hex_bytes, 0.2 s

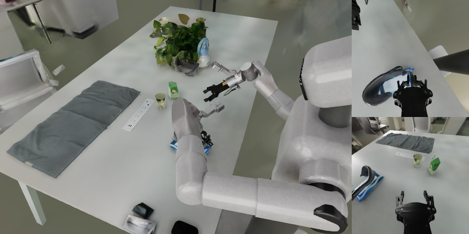R 168 799 1048, -80 59 2, 4 2 100, 70. L 136 814 728, 38 88 30, 63 -1 -78, 17. Camera 926, 0 68 74, 100 0 0

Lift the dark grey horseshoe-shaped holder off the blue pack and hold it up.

80080080080080080000085D7FA749809800803FFF
